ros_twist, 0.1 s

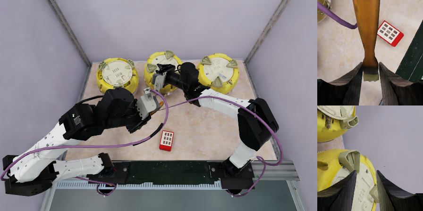R 426 47 281, 55 83 -6, 42 -21 88, 30. L 146 97 300, 40 -61 -68, -89 -43 -14, 24. Camera -109 19 852, 50 3 -87, 1 -100 -4

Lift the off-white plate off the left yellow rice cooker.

right_twist: {linear: {x: -0.086, y: 0.064, z: -0.045}, angular: {x: -0.28, y: -0.49, z: 0.20}}
right_gripper: {position: 0.030}
left_twist: {linear: {x: -0.035, y: 0.023, z: 0.059}, angular: {x: -0.25, y: -0.14, z: -0.05}}
left_gripper: {position: 0.000}
